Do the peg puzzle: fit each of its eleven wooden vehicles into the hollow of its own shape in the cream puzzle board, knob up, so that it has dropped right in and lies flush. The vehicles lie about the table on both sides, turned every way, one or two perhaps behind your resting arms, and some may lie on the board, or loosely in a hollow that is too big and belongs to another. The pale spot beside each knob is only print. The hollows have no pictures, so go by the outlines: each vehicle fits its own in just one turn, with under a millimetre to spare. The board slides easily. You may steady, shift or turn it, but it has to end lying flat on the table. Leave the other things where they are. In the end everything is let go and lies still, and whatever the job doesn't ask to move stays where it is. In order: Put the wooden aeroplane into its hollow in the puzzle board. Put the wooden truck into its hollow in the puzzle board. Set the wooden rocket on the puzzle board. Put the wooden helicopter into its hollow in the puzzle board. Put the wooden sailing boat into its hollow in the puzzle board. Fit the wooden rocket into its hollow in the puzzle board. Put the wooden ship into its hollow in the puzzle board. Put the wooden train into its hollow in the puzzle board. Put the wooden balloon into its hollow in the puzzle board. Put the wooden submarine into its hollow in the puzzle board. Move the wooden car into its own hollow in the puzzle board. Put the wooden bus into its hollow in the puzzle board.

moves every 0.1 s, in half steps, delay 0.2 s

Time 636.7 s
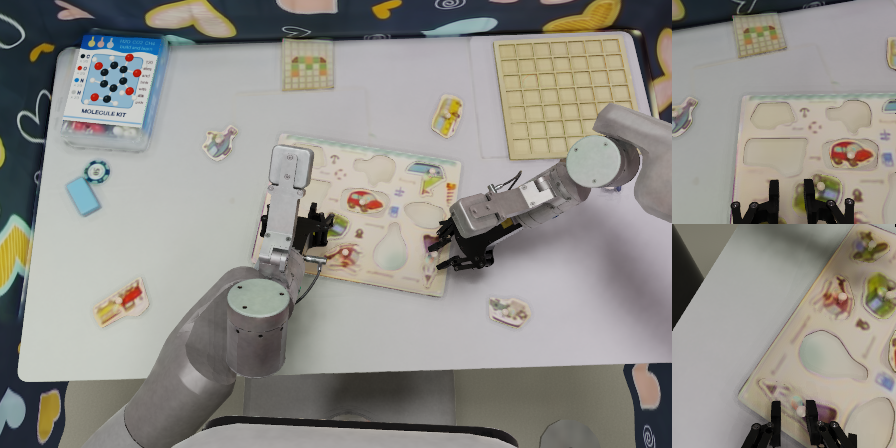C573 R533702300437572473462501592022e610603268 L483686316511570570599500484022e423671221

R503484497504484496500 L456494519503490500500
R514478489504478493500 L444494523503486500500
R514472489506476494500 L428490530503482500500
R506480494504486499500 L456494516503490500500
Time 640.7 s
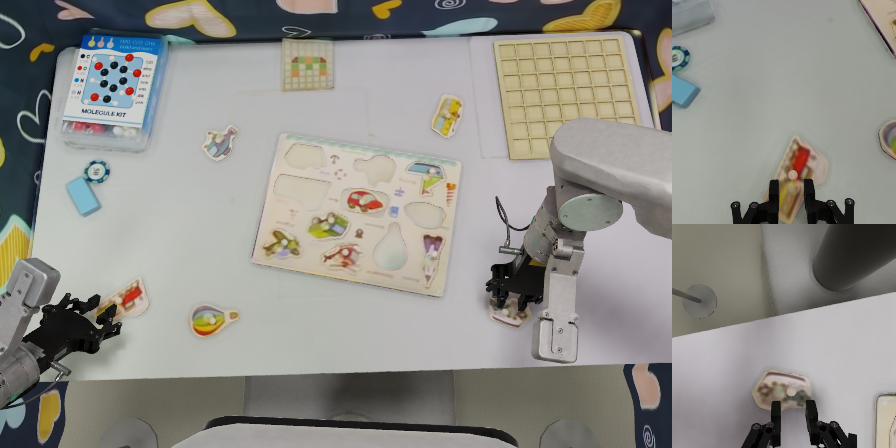C573 R557699282494594466401500517022e612591266 L414698283532576557587500450022e393618173

hold
hold
hold
hold
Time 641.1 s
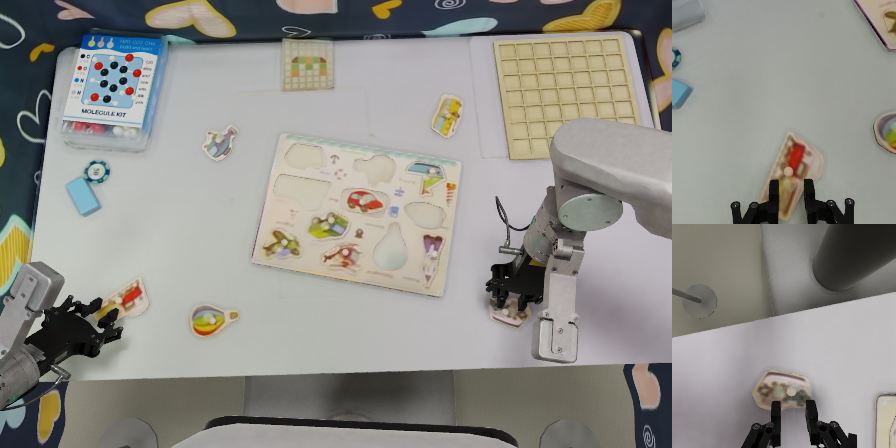C573 R557698282494594466401500517022e612591266 L414699282533576555586500448022e394620172

R500516494 L503506503499490499500
R499530490 L506512508499480499500
R500524489 L507508507501486499500
R500522489 L509508508501486499500
R501524490 L504510510500482500500
R501520490e506520494 L509506508500488497500
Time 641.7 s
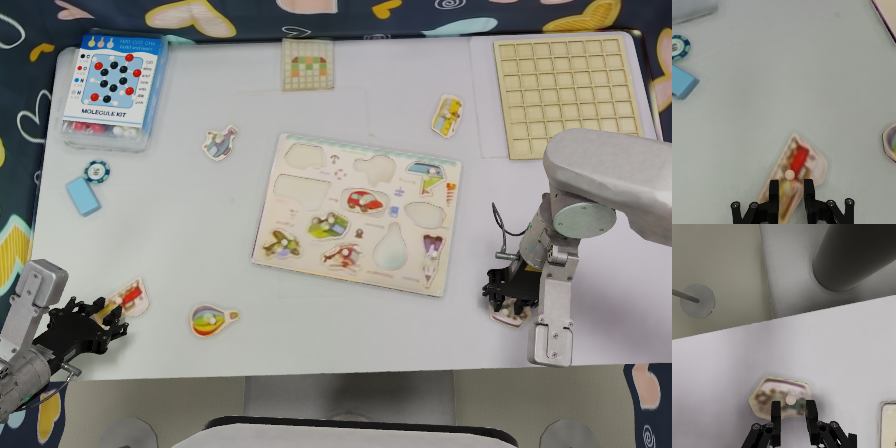C573 R556702281494594466401500517022e612593267 L414701283527577558591500457022e396623171

R503514492e507518493 L509506508e510520501
R500510494 L504510510e503518506
R501508496 L504512510
R499506499 L503512508
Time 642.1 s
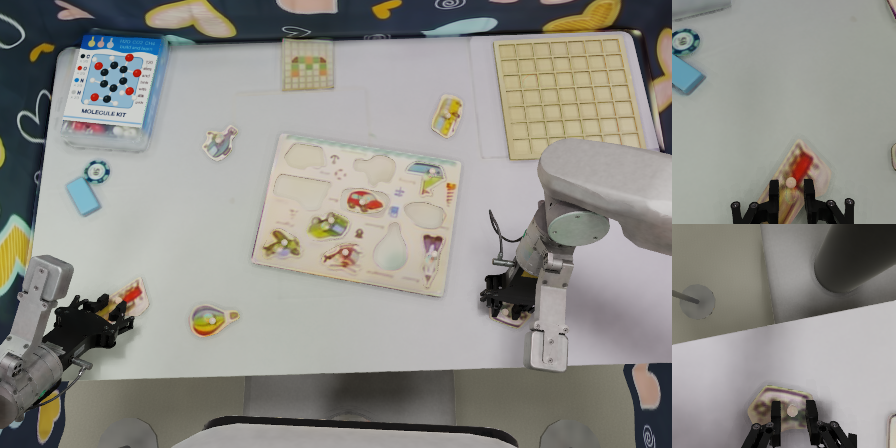C573 R556705280494594466401500516022e612596267 L415702285524577560593499464022e398626171

R500506500501502499495 L503510508
R500504500501500499495 L501512510
R500502500501500501495 L501508507500500503495
R500502497501500501495 L500504503500500503495
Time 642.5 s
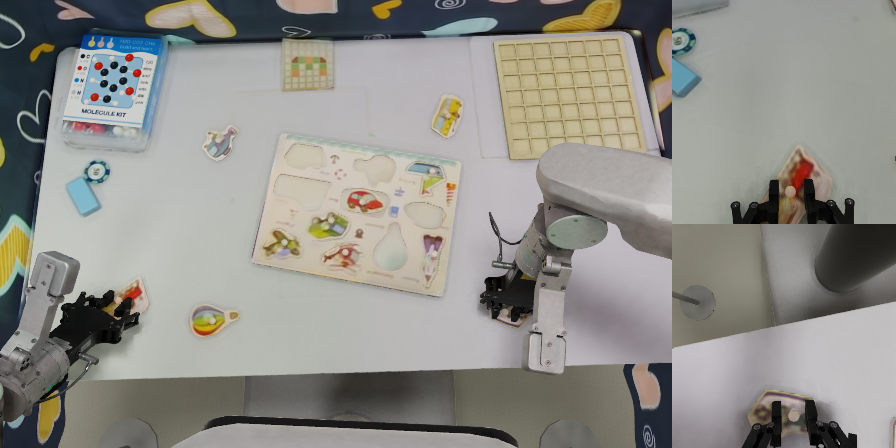C573 R556706279495594466401501517020e612597267 L416705287524576560593499464022e398629172

R500502497500500500495 L501500501500500500495
R500500497500500500495 L501500501500500500495
R500500500500500500495 L500500500500500500495
R500500500500500500495 L500500500500500500495
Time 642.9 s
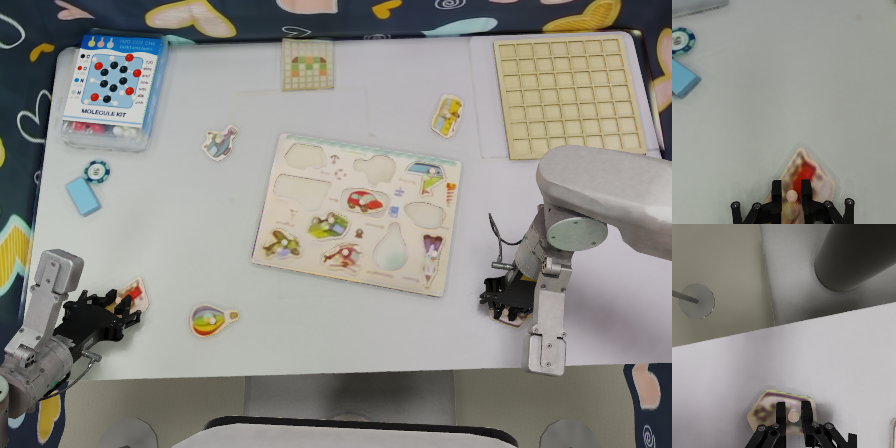C573 R556707279494594467401500517013e612597266 L416706287523577560593500464016e398630173

R501500501500500500495 L500500500500500500495
R501500501500500500495 L500500500500500500495
R500500500500500500495 L500500500500500500495
R500500500500500500495 L500500500500500500495
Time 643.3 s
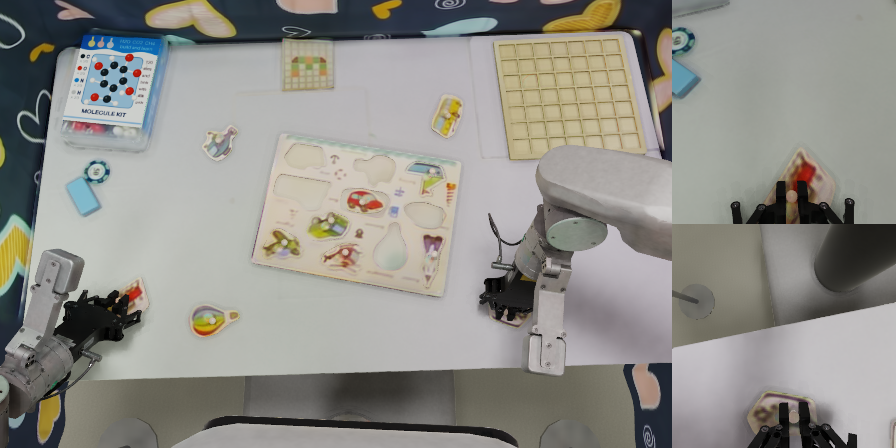C573 R556707279494594467401500517009e612597266 L416706287523577560593500464010e398630173

R500500500500500500508 L500500500500500500495
L500482500500500500492
L500464500
L514454511510510496492
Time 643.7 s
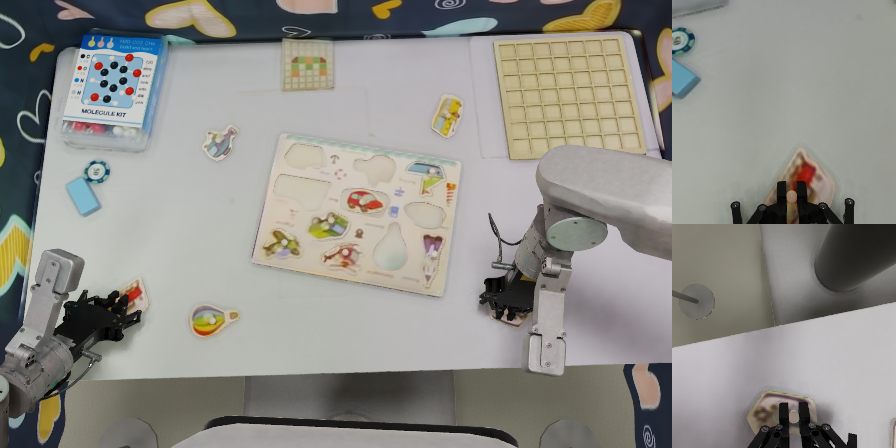C573 R556707279494594467401500517009e612597266 L416705287523577560593500464009e398629173

L528456520520518491492
L543468528520518491492
L550478532516516493492
L557482537516516493492
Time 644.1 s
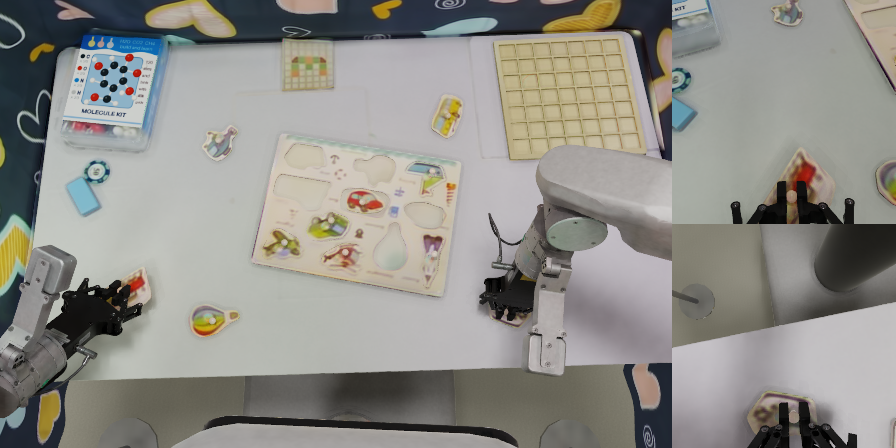C573 R556707279494594467401500517009e612597266 L421697290531570564590499457009e397628173

L558484538514516491492
L561488538511518491492
L560486539511518491492
L561490541510520493492
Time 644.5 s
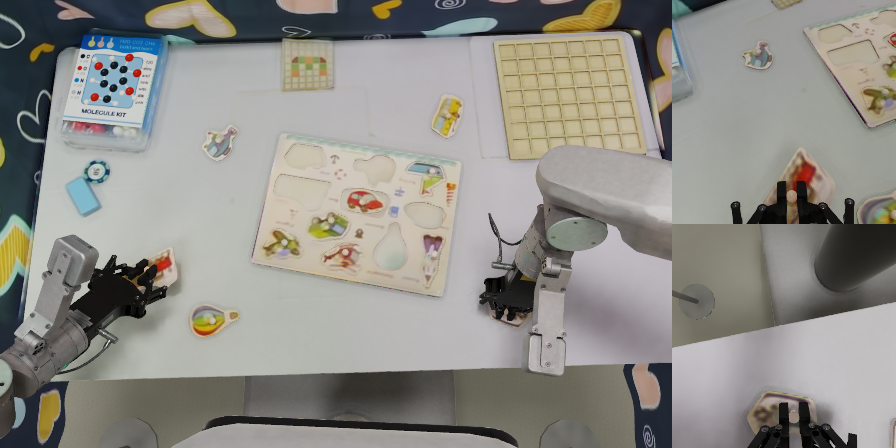C573 R556707279494594467401500517009e612597266 L432693297542562566585499447009e394631178

L564492541508522494492
L561492541507522496492
L561494541503522500492
L562498542497522503492
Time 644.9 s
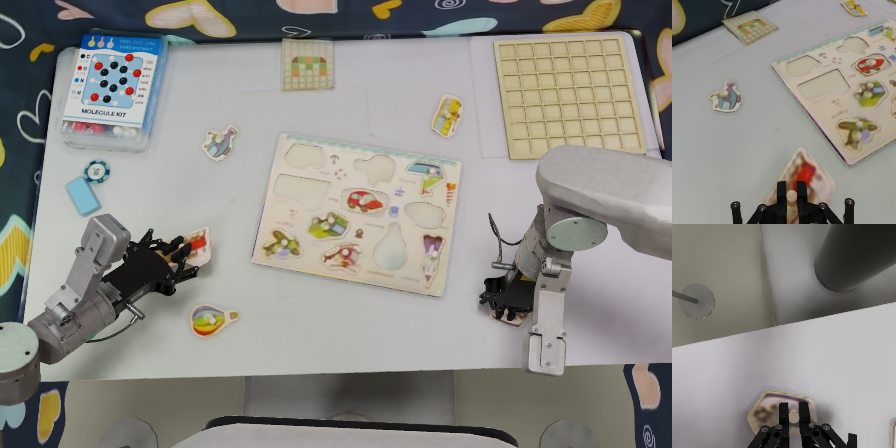C573 R556707279494594467401500517009e612597266 L444692305554556563576499435009e390637189

L562496542496522504492
L561496544496520507492
L562498545496520510492
L562498545494518511492
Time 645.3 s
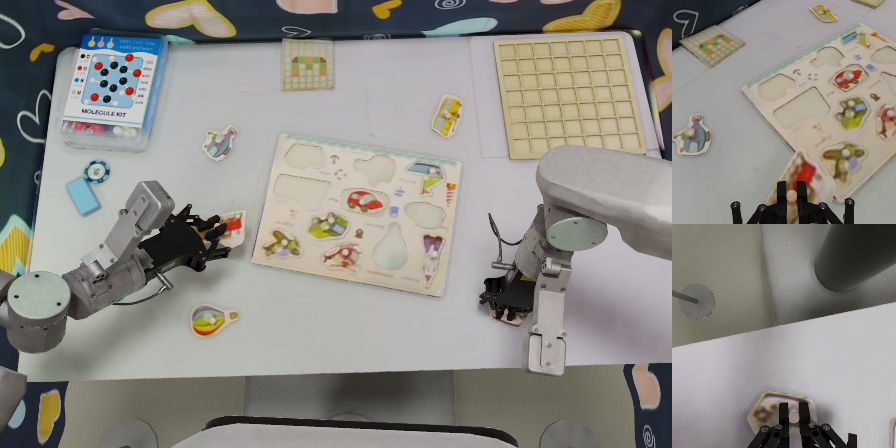C573 R556707279494594467401500517009e612597266 L456692312562558553566498425009e386642205

L561498546493516513492
L565498545493516513492
L565498545494516511492
L561504544493516513492
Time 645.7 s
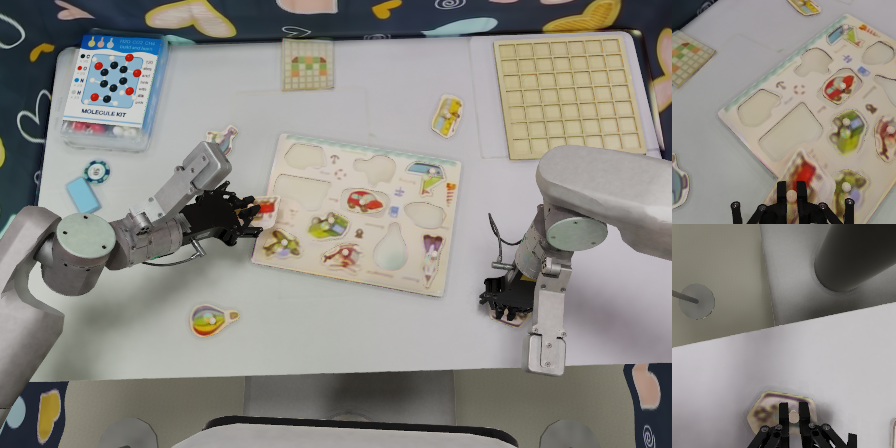C573 R556707279494594467401500517009e612597266 L468694319562567541556499417009e388648224

L554506539493514516492
L548504534496512513492
L534500523497508508492
L523506517494508511492
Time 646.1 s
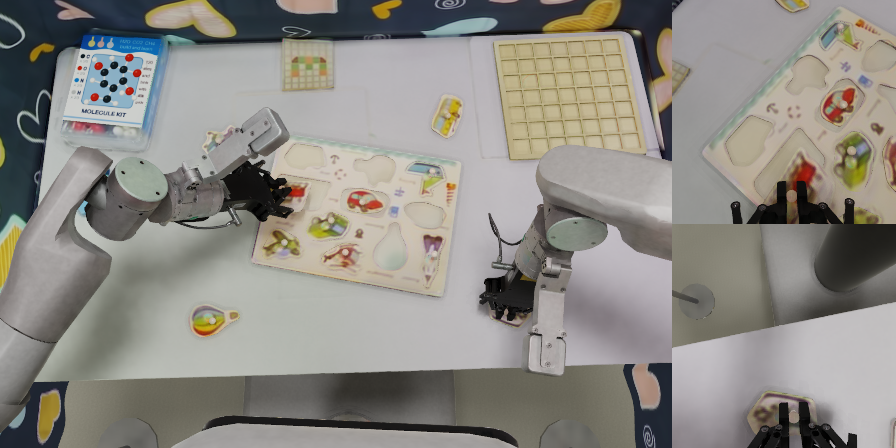C573 R556707279494594467401500517009e612597266 L479696326558575531548499412009e395651242

L521510515493510513492
L521508515494510511492
L516506513496508510492
L510508507499504507492
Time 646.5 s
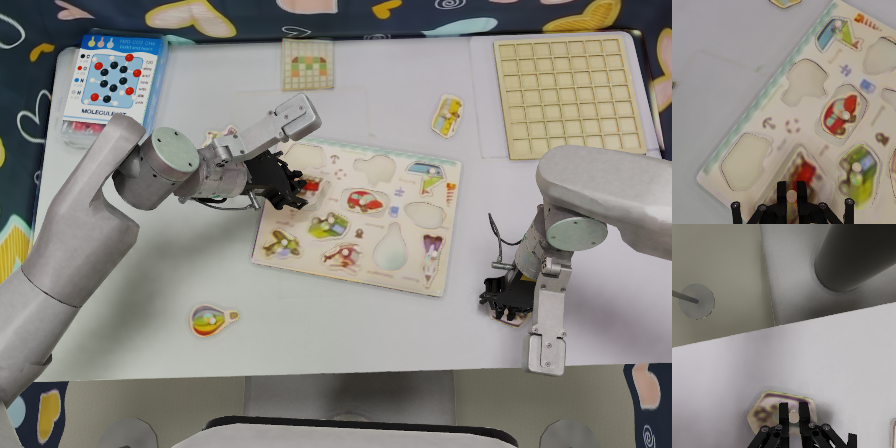C573 R556707279494594467401500517009e612597266 L483698329554581524542498409009e399650252

L504512504
L503516500e496496501
L501516499e496496501
L497512500
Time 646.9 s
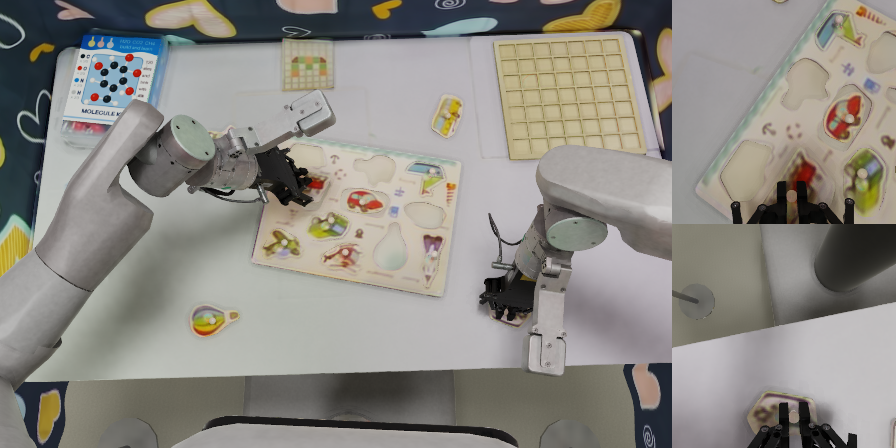C573 R556707279494594467401500517009e612597266 L485700330551583521540499408009e401649257

L499504501
hold
hold
hold
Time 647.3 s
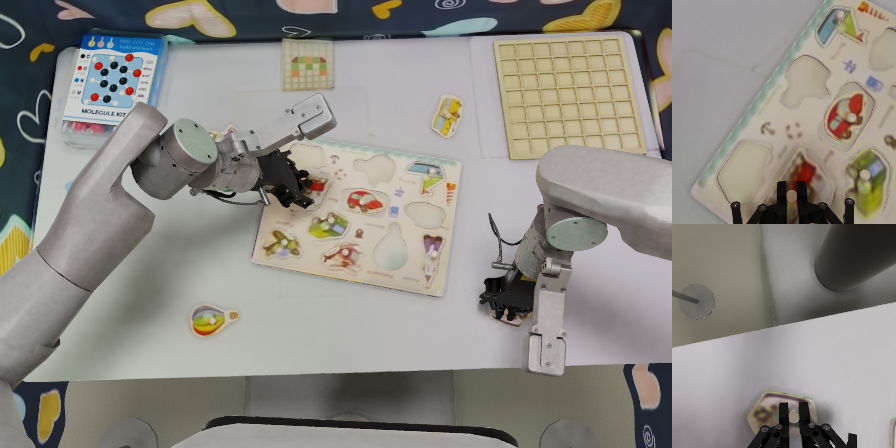C573 R556707279494594467401500517009e612597266 L485701330551583521540499408009e401648257

L496506496500500500508
L493512493499498501500
L494514494
L500510497
L503506500
L504502501
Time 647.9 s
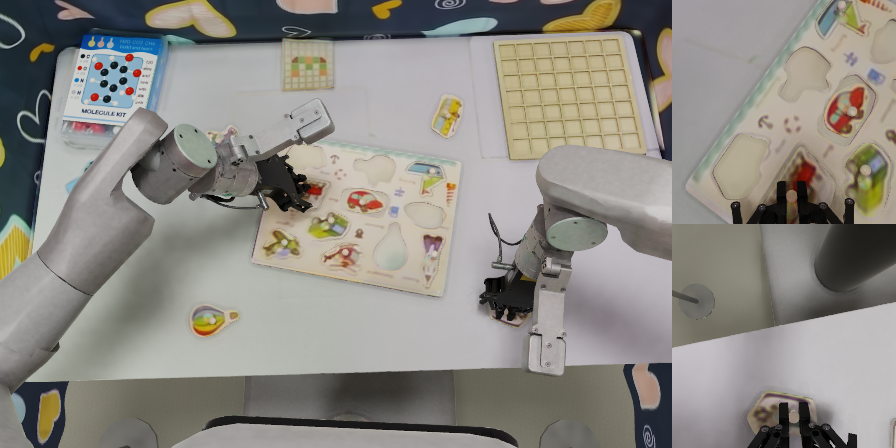C573 R556707279494594467401500517009e612597266 L484703329550584521541499409009e400649256

L504500501
L506500503
L504504501
L503506503
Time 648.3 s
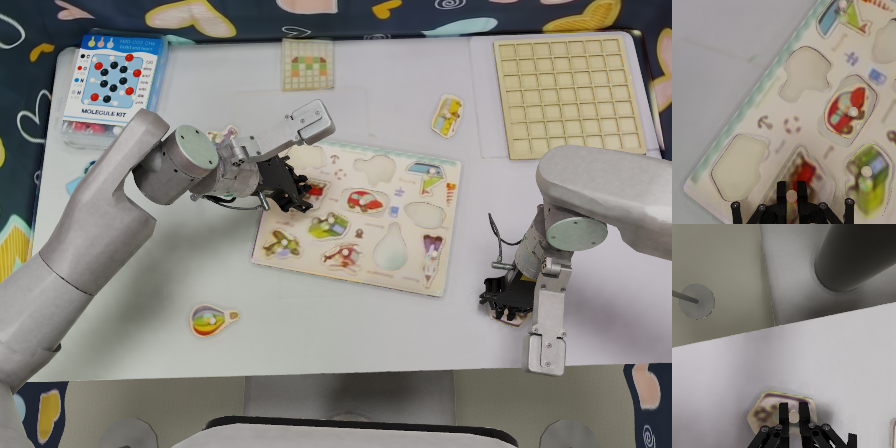C573 R556707279494594467401500517009e612597266 L484704329550584521541499409009e401649256

L501508501
L501508499
L500508497e494494503
L501510496e494494503
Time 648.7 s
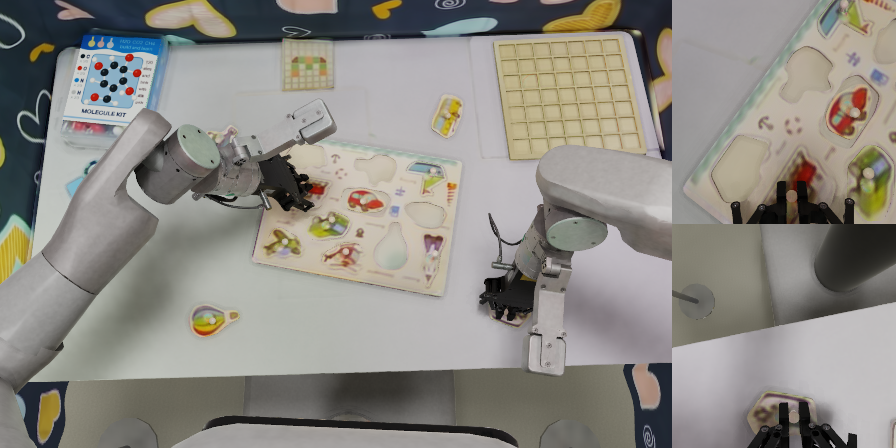C573 R556707279494594467401500517009e612597266 L485704330550584521541499409009e401649256

L497508497
L497506497
L497506497
L497506497
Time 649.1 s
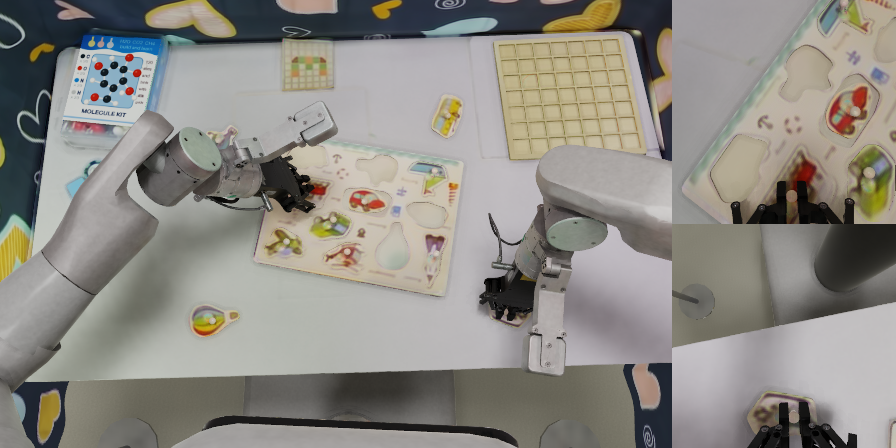C573 R556707279494594467401500517009e612597266 L485705330551583522541499409009e401649256

L497506497
L497506497
L497504497
L497504497
R500500500500500500490 L497504497499500501514
L499504499499500501514
L500502500500500500510
hold
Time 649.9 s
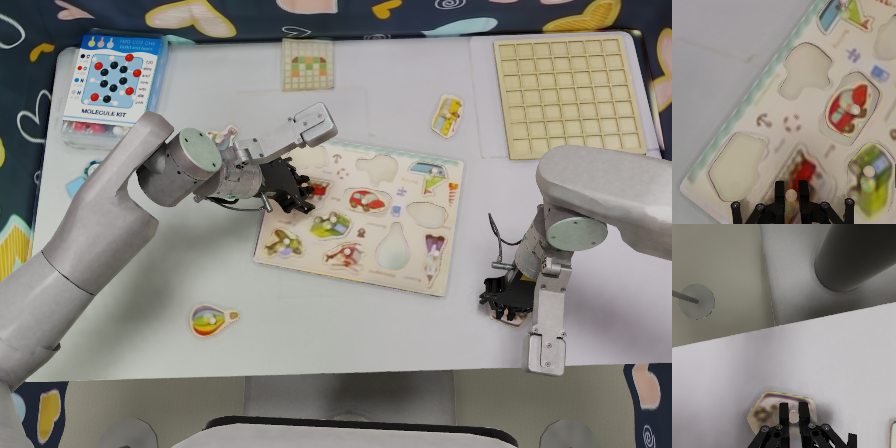C573 R556707279494594467401500517009e612597266 L485705329551584521541499409016e400648256

hold
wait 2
R500482500 L497486500
R500464500 L497470500
R493462507500516500492 L497468497499514507500
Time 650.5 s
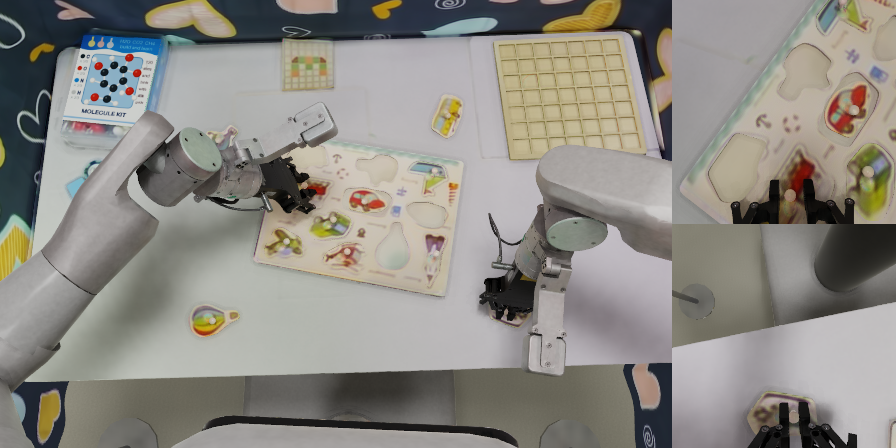C573 R556706279494594466401500517009e612596266 L485705329550584521540499409021e400648257

R487468516500532500492 L499470496497530511500
R479478524500538500492 L489472492497536517500
R473484530500538500492 L482468490500534517500
R469484534500538500492 L482470485501534516500
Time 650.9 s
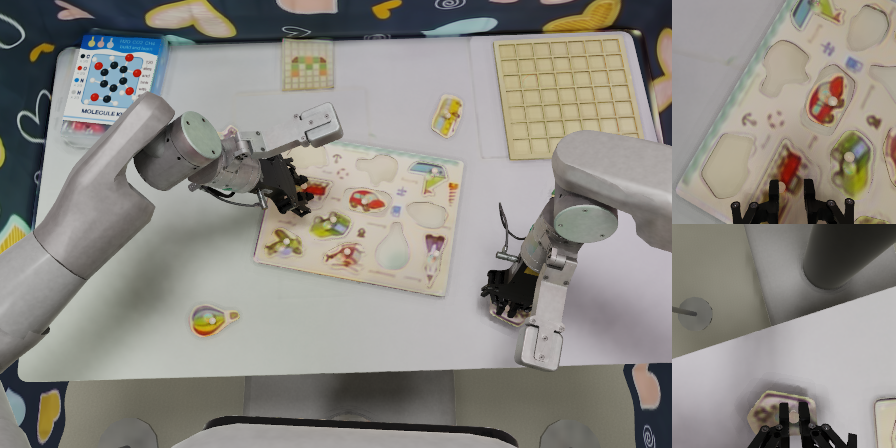C573 R554700280490594466405501531009e614594264 L484701326547587511528497404022e399642262

R466484534500538500492 L480474480500534517500
R465484535501538499492 L480476477503536517500
R465486535500538500492 L480476477504536516500e490438527
R462488535500536500492 L479480473503536514500e490436524
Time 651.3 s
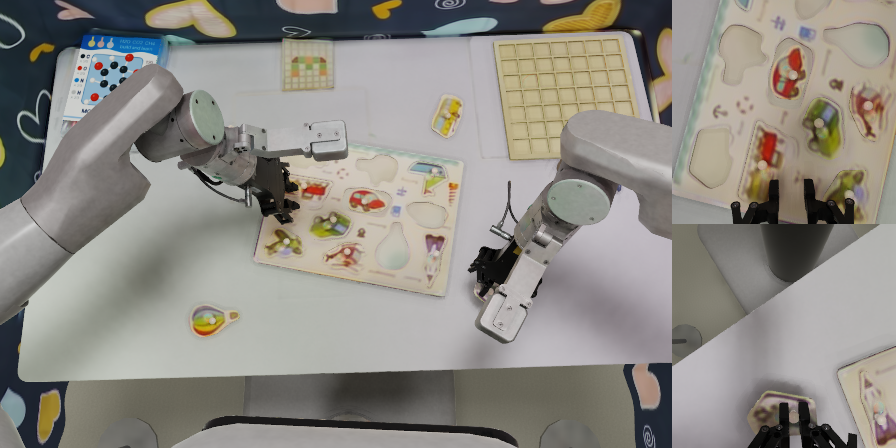C573 R548697286481593470418501557009e614594264 L480697321538593499504498400022e397632269

R463490537500538500492 L477482475504536516500
R463492534500538500492 L479484473506538514500
R463494534500538500492 L482484470506538511500
R462494533499536501492 L480486472506538508500e492450509
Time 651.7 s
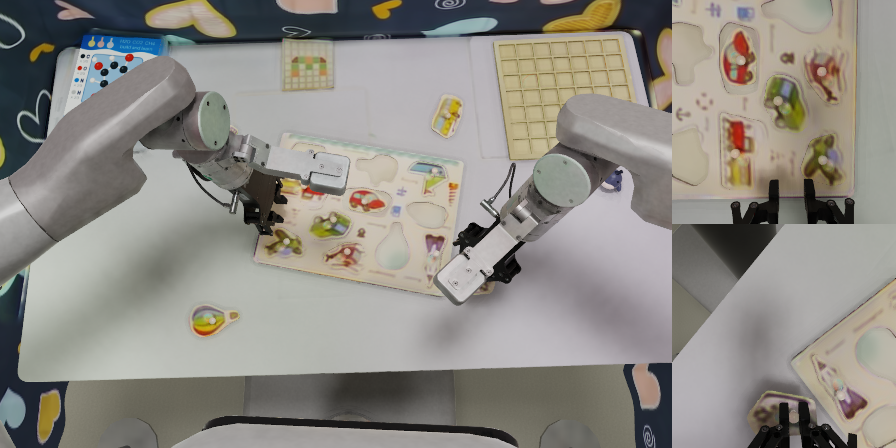C573 R541695293474593476437502577009e612594266 L475695315527596493479498402022e396622273

R462494533499536501492 L480488472506538508500e492444509
R462496533499538501492 L476488473507538510500
R462498533499538501492 L479490470506538508500
R462498533499536501492 L479492468504540504500
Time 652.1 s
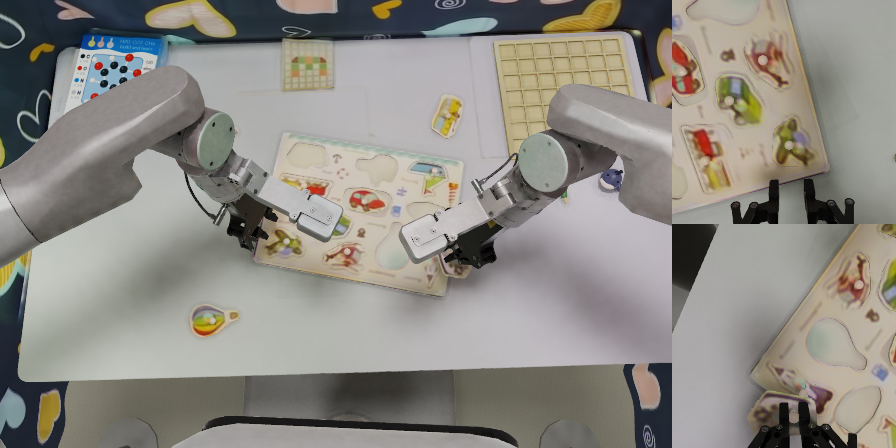C573 R533693300468593484461502592009e611595268 L471693309518598490454499411022e394614274

R462498533499536501492 L479494468503540503500e487458496
R461498531499536501492 L479496468503538503500e489454497
R461500531499538501492 L477494472504538501500
R461500531499538501492 L479496470501540499500
